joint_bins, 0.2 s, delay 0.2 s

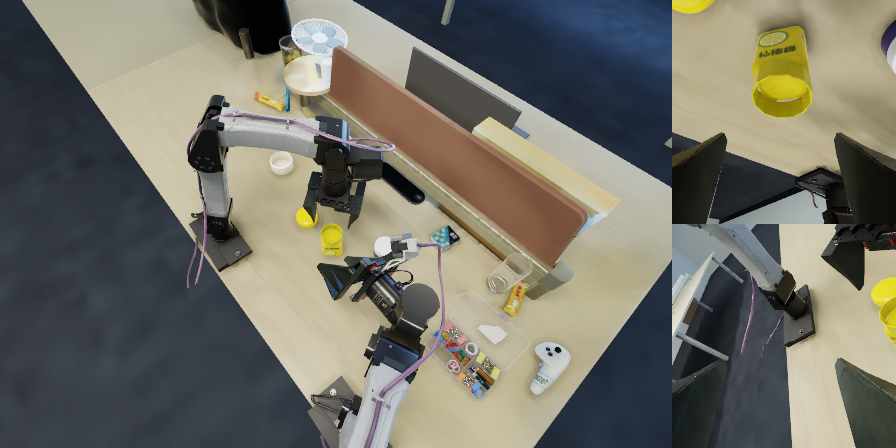R joints 27 54 29 24 -64 40, 143 -57 260, 0 100 -1, 75 0 -66, 86. L joints -39 103 93 -80 -1 -79, 233 85 153, 0 3 -100, 65 -76 -2, 87. Camera -23 -273 877, 30 41 -86, 79 -61 -1

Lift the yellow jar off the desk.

128 128 128 129 128 129 255 128 127 127 129 128 128 255
